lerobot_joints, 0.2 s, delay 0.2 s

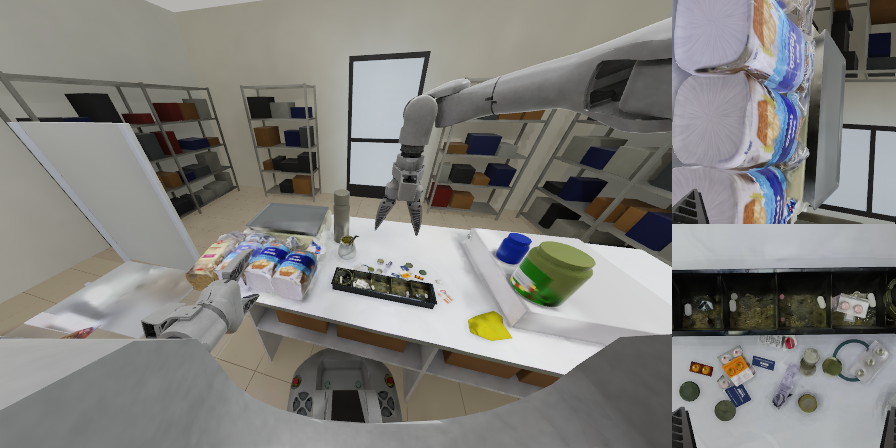R joints 31 -37 -121 -79 14 40 77, 288 -173 211, 0 0 -100, 25 97 0, 119. L joints 153 -18 -12 -163 -97 21 25, 121 251 187, 93 -1 -36, 36 1 93, 119. Base. Camera -227 25 568, 84 0 -54, 0 -100 -1
{"right_j1.pos": 31.2, "right_j2.pos": -37.4, "right_j3.pos": -121.1, "right_j4.pos": -79.3, "right_j5.pos": 14.2, "right_j6.pos": 40.1, "right_j7.pos": 76.5, "right_grip.pos": 99, "left_j1.pos": 153.1, "left_j2.pos": -18.1, "left_j3.pos": -12.1, "left_j4.pos": -163.5, "left_j5.pos": -97.4, "left_j6.pos": 21.2, "left_j7.pos": 25.2, "left_grip.pos": 99, "forward.pos": 0.0, "left.pos": 0.0, "turn_left.pos": 0.0}

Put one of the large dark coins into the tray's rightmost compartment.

{"right_j1.pos": 31.2, "right_j2.pos": -37.4, "right_j3.pos": -121.1, "right_j4.pos": -79.3, "right_j5.pos": 14.2, "right_j6.pos": 40.1, "right_j7.pos": 76.6, "right_grip.pos": 99, "left_j1.pos": 153.1, "left_j2.pos": -18.1, "left_j3.pos": -12.1, "left_j4.pos": -163.5, "left_j5.pos": -97.4, "left_j6.pos": 21.2, "left_j7.pos": 25.2, "left_grip.pos": 99, "forward.pos": 19.7, "left.pos": 3.3, "turn_left.pos": 1.0}
